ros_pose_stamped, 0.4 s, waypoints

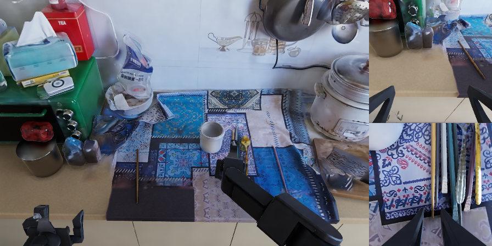R 590 -182 14, 46 -9 -88, -18 -98 0, 23. L 369 322 126, 94 -1 -35, 0 -100 2, 100. Camera -2 -21 872, 70 1 -71, 1 -100 1
right_pose: {position: {x: 0.5902, y: -0.1818, z: 0.0135}, orientation: {x: 0.966, y: -0.087, z: 0.241, w: 0.024}}
right_gripper: {position: 0.0232}
left_pose: {position: {x: 0.3688, y: 0.3221, z: 0.1256}, orientation: {x: 0.823, y: 0.006, z: 0.568, w: 0.008}}
left_gripper: {position: 0.0996}

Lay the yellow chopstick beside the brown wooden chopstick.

right_pose: {position: {x: 0.5907, y: -0.1815, z: 0.0114}, orientation: {x: 0.966, y: -0.087, z: 0.242, w: 0.024}}
right_gripper: {position: 0.0000}
left_pose: {position: {x: 0.3690, y: 0.3220, z: 0.1253}, orientation: {x: 0.823, y: 0.007, z: 0.568, w: 0.008}}
left_gripper: {position: 0.0993}
